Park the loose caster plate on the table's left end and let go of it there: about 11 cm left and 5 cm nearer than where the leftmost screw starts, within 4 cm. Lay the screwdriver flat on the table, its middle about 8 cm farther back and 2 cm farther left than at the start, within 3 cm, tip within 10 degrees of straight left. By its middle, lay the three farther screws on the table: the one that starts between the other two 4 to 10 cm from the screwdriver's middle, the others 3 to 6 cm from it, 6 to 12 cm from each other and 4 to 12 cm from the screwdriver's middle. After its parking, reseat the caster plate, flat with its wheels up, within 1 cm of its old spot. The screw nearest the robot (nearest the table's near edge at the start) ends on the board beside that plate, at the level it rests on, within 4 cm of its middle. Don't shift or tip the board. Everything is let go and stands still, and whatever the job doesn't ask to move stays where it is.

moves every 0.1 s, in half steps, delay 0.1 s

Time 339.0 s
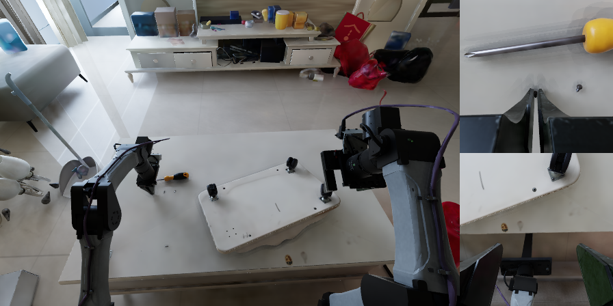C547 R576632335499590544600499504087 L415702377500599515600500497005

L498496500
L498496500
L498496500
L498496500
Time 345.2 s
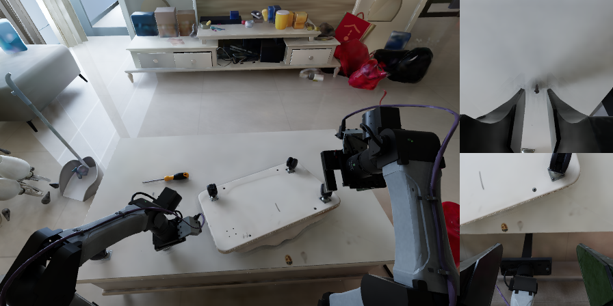C547 R576632335499590544600499504087 L442701320516599504525499403025

L498508500
L500504502
L498504500
L498504500
L498504500
L498504500
L498504500
L498504500
L498504500
L498504500
L498504500
L498504500500502500475
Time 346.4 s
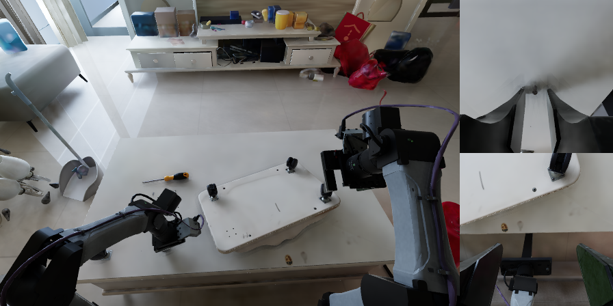C547 R576632335499590544600499504087 L442702319516599503525499403025

L498504500500502500475
L498502500500500500488
hold
hold
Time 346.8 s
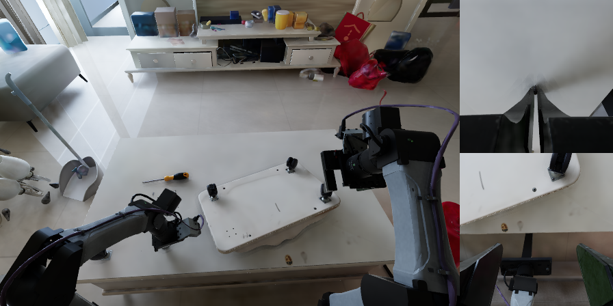C547 R576632335499590544600499504087 L442702319516599503525499403005

hold
L500482500
L500462500
L520428505498486498497
L540392508496470496496
L583384517492440494497
L612402507484414493496
L631428492472394492496
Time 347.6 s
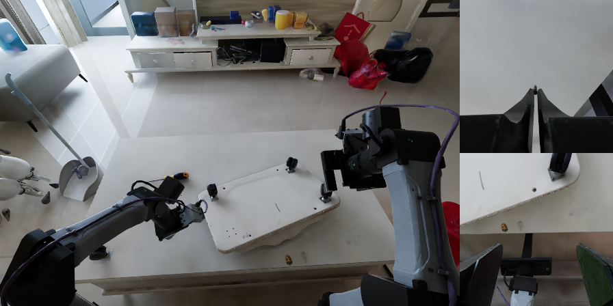C547 R576632335499590544600499504087 L449689325518598507539500408005

L631446486464382494496
L633444488464372494497
L641436492466368492496
L643432492464368492497
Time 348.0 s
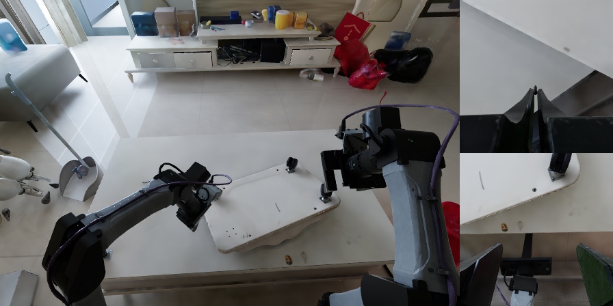C547 R576632335499590544600499504087 L471682328520598506578488439005

L645434493462368492496
L631442490462376494497
L619448487462384496497
L583480479466408504497
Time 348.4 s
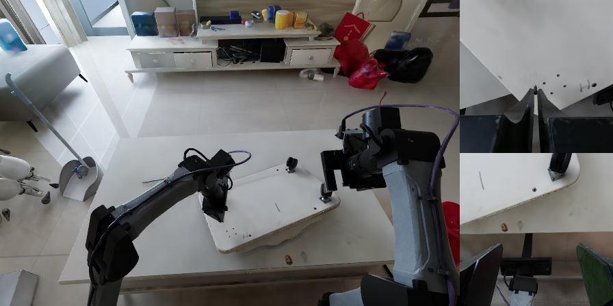C547 R576632335499590544600499504087 L494674332523597507597477494005

L557510477467428510496
L526526471473454512497
L511524477479470511497
L505504478488484507496
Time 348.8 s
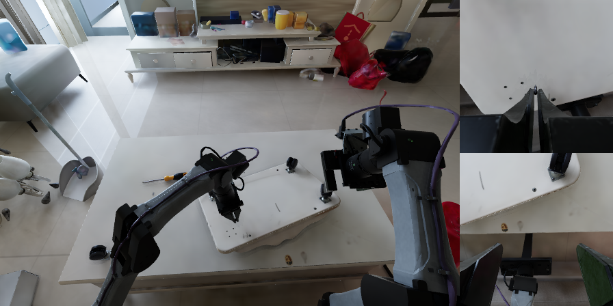C547 R576632335499590544600499504087 L503677332519598501594481528005

L507492480492490504496
L507490482494494502497
L509488484496494502497
L509488484496496502496
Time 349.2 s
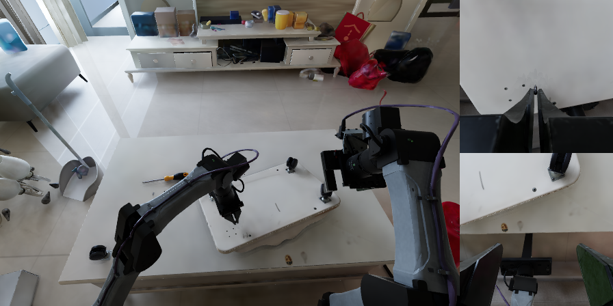C547 R576632335499590544600499504087 L503678331517598500593484532005

L509488484
L507490486
L503496488
L500500494
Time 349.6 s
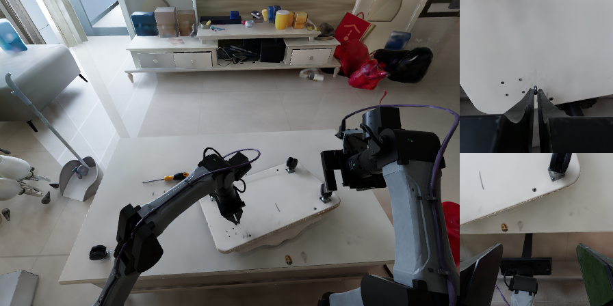C547 R576632335499590544600499504087 L504676330517599499593484533005

L500500498
hold
hold
hold
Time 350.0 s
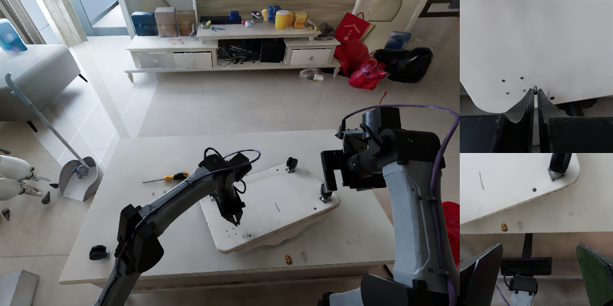C547 R576632335499590544600499504087 L504677329516599498593486534005

L500506500
L500514500
L500520500
L500524502
L504520504
L506514506504500496496
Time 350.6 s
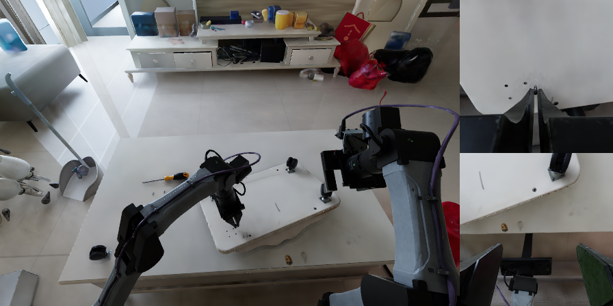C547 R576632335499590544600499504087 L503680329515599496593488534005

L504510506504500496497
L504508504504500496496
L504506504504500496496
L504502504504500496496
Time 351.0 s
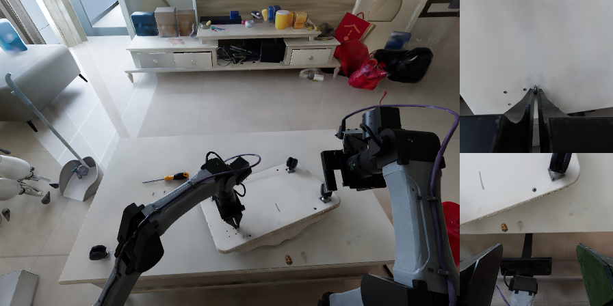C547 R576632335499590544600499504087 L504681329515599496593488534005

L504500504504500494497
L504500504504500494497
L502500504504500496496
hold
hold
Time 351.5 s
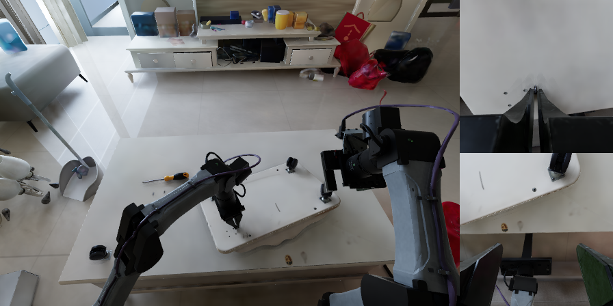C547 R576632335499590544600499504087 L504682329515599497593487534005

hold
L502500502502500498514
L500498500500500498511
L500498500500500500508
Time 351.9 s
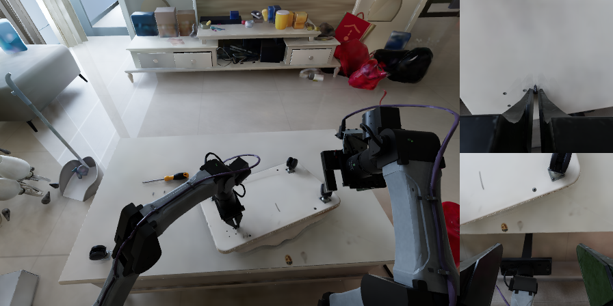C547 R576632335499590544600499504087 L504681329517599498593485534011

L494500498
L494492498
L494484498
L494470498
L494456498
L490428499506500496500
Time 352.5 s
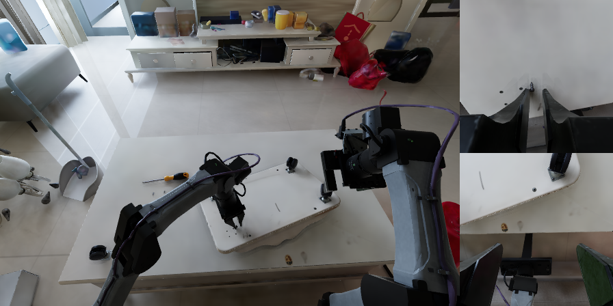C547 R576632335499590544600499504087 L505679330518598499593483534015

L482416495508500492500
L433426482512500497500
L389418473520502499500
L347436473526502504500
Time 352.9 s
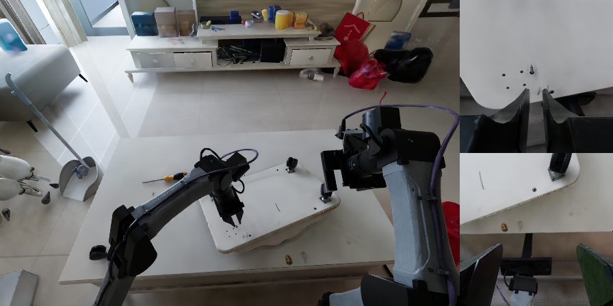C547 R576632335499590544600499504087 L501674327519598499592483534015

L334458492534502506500
L330488496533504510500
L332504496533506514500
L332504496533508516500
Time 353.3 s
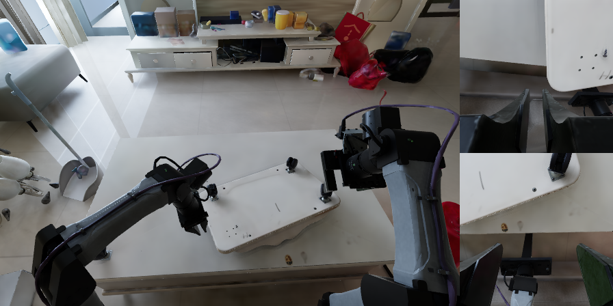C547 R576632335499590544600499504087 L473670319514599508592485535015

L332500498533510516500
L328498498533510518500
L326502494531512520500
L324504488531512522540
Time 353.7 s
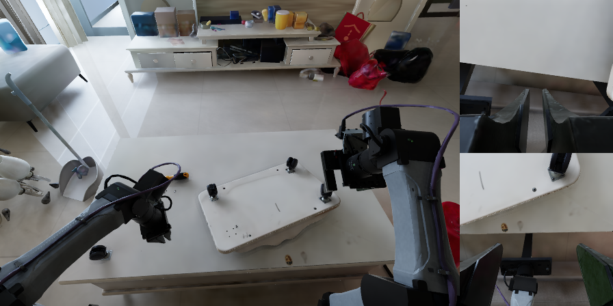C547 R576632335499590544600499504087 L445673315507598518593487535015

L325506486529514524540
L325506486529516526540
L324504488527518526533
L336504488525520525526
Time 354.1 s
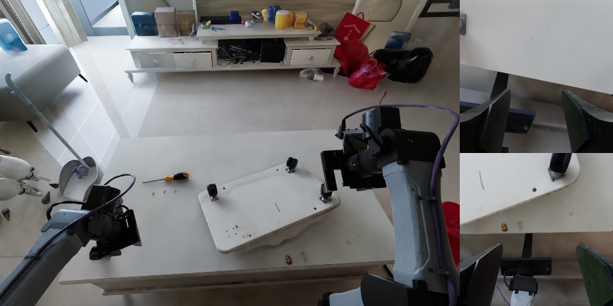C547 R576632335499590544600499504087 L416677310497596529592492537069

L350502491523524523510
L386504497521528519500
L410506505519528517500
L449508515517526513500
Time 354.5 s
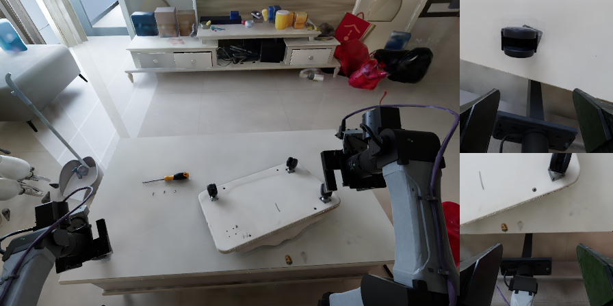C547 R576632335499590544600499504087 L393680304488593534593498538087

L473506520516522509500
L489498523514518507500
L491490521514512505500
L493484522512510505500
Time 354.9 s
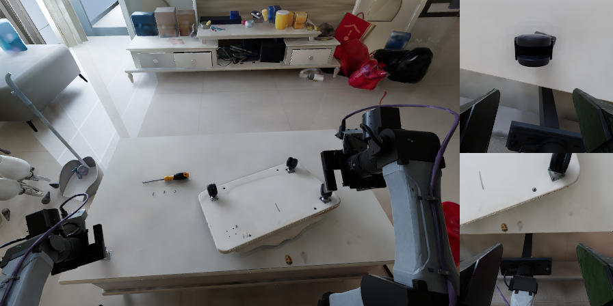C547 R576632335499590544600499504087 L389684304488592537595500531087

L493484518510506503500
L495484516510506503500
L495484516510506503500
L495484514508504502500
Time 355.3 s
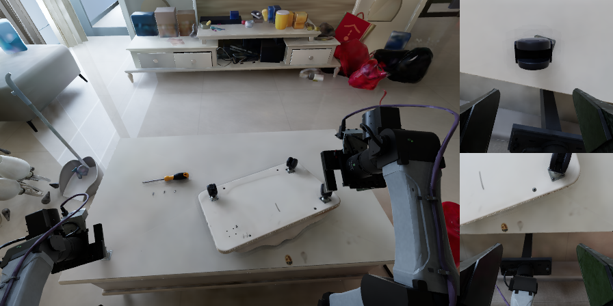C547 R576632335499590544600499504087 L388684305488592539596500529087

L495486510506502502500
L496486508
L496488508
L496488508
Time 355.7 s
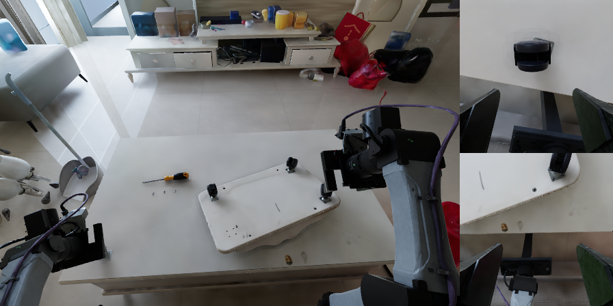C547 R576632335499590544600499504087 L388683306489591540596500528087

L496490508
L498492506
hold
hold
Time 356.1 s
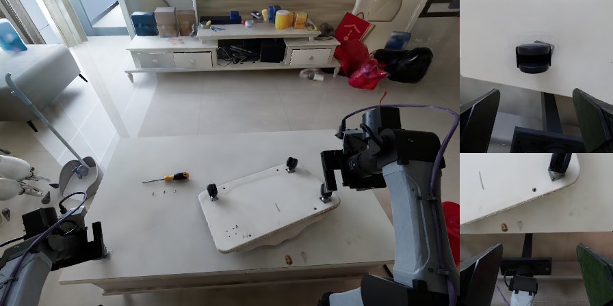C547 R576632335499590544600499504087 L388682307488590542596500528087

hold
L498514506
L497528514
L493552524
L490580527
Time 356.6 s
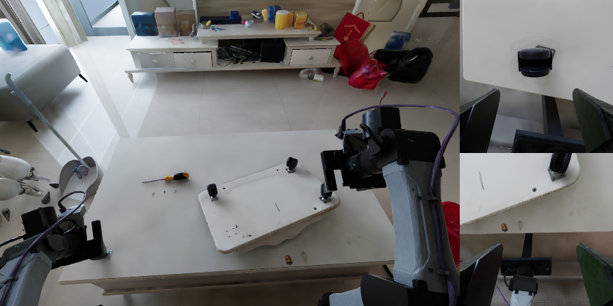C547 R576632335499590544600499504087 L387682309487589544596501528087

L495592522494498496500
L497586520494498496500
L497562516
L499548512
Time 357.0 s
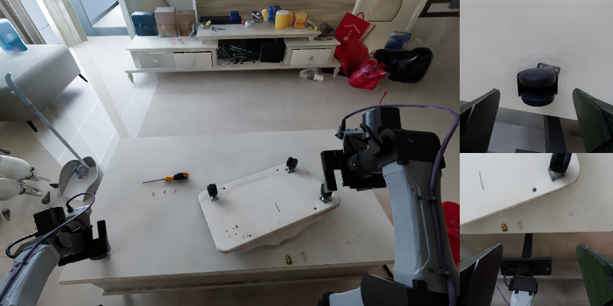C547 R576632335499590544600499504087 L385692313488590543596500527087

L504538500
L509534490494498498500
L513534485492498496500
L515534481490498495500
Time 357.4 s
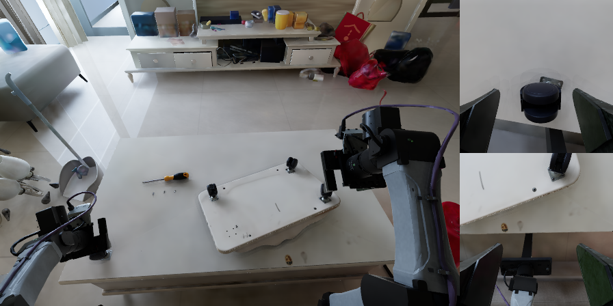C547 R576632335499590544600499504087 L383693316486588545596501527087

L515534481490498495500
L515534479490498493500
L511528481490496495500
L505516488494498498500
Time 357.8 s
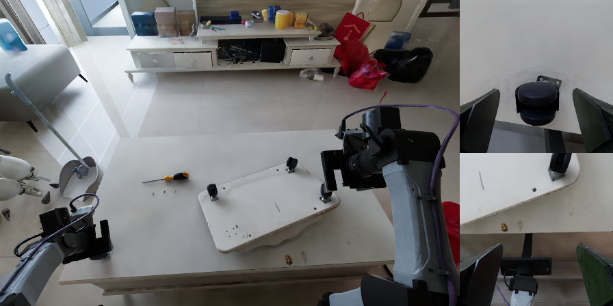C547 R576632335499590544600499504087 L384696315488589543596500527087

L500506494
hold
hold
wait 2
L498500498500500500460
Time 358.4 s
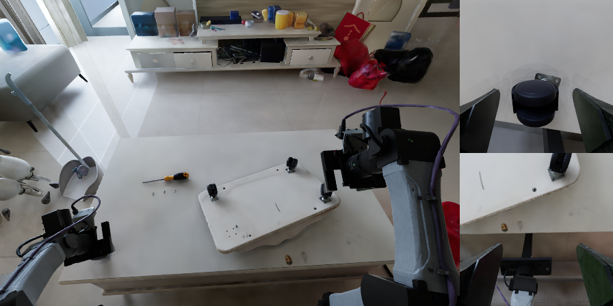C547 R576632335499590544600499504087 L385697314489590542596499528087

L498500500500500500460
L498500500500500500465
L500500500500500500487
L500500500500500500488
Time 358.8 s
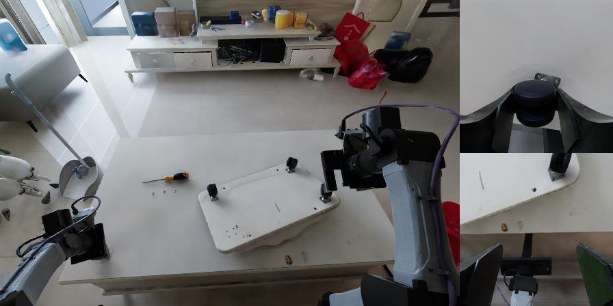C547 R576632335499590544600499504087 L385697314489590542596499528048

L500500500500500500488
L500500500500500500488
L500478500
L502456500
L536422506494510500490
L567390514494520500490
L619394525490534497490
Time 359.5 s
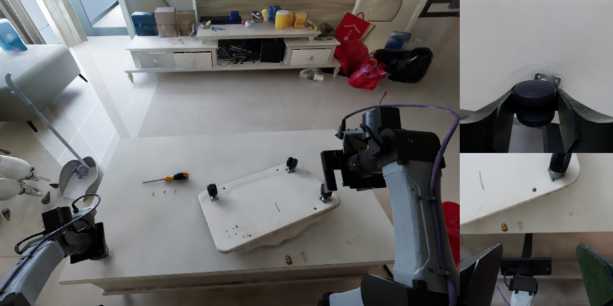C547 R576632335499590544600499504087 L388693315491591540597499524048

L651420515484540495490
L672450502476542493490
L670460498474540492490
L666460506476540493490
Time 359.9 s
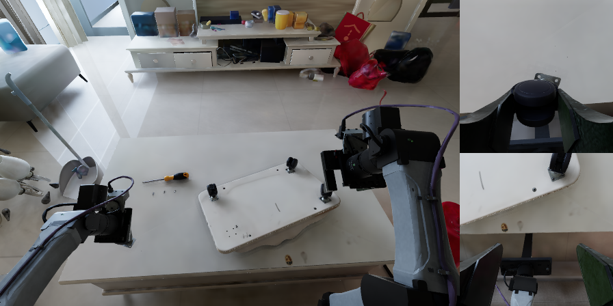C547 R576632335499590544600499504087 L414681321504593537600498494048

L664456512481540491490
L665454516485542489490
L667454516487542487490
L673454514489546483490
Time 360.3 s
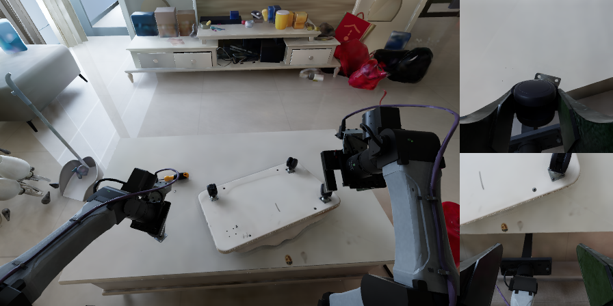C547 R576632335499590544600499504087 L442677325515595527594494467048

L678454512489548481490
L680452511491550479490
L680452511491552477490
L678454508495556476490
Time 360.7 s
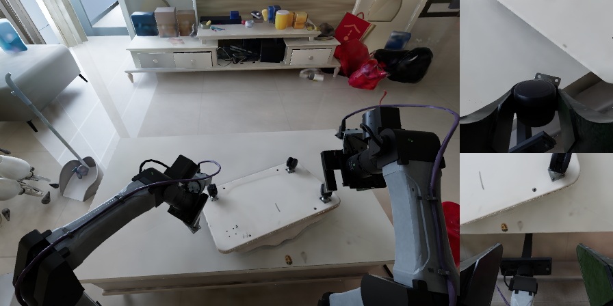C547 R576632335499590544600499504087 L471671331529594520582487444048

L676454508495558476490
L662462504497556478490
L650468499497554480490
L603506488493542490490
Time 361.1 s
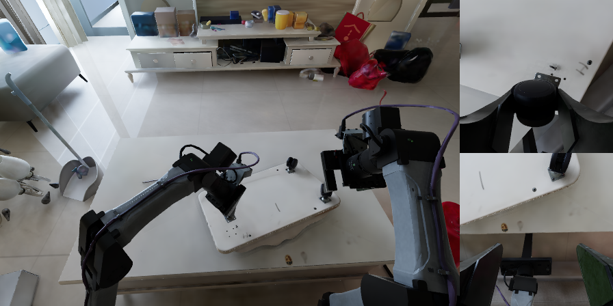C547 R576632335499590544600499504087 L501666337544589513562480424048

L563536482486532499490
L521546475484520505490
L507538478486514505490
L503512480490510501490
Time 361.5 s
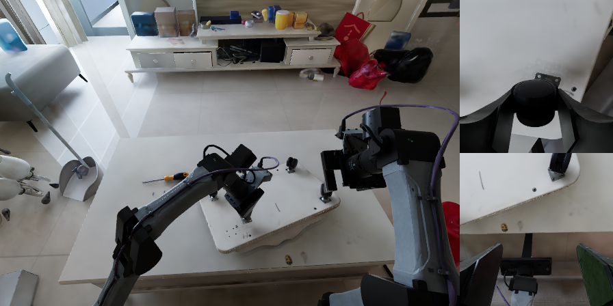C547 R576632335499590544600499504087 L512672337546589505552478418048

L501498482492508498490
L501498484492508498490
L501498484492508498490
L503498484492508498490
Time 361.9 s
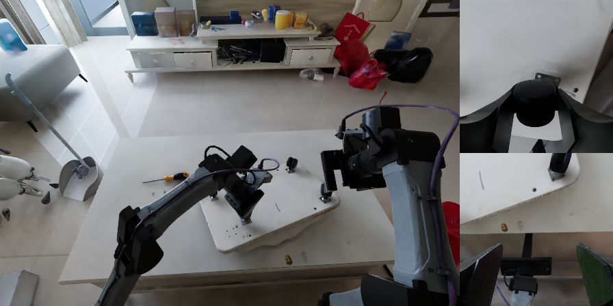C547 R576632335499590544600499504087 L512673337545589504551477417048

L503498484492506500490
L501498486494506500490
L502498492
L500496496
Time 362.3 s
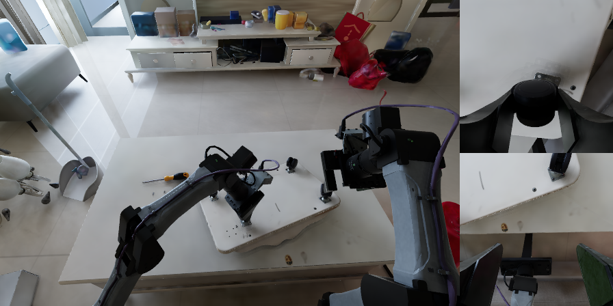C547 R576632335499590544600499504087 L512673335545589500549475417048

L502496500
hold
hold
hold
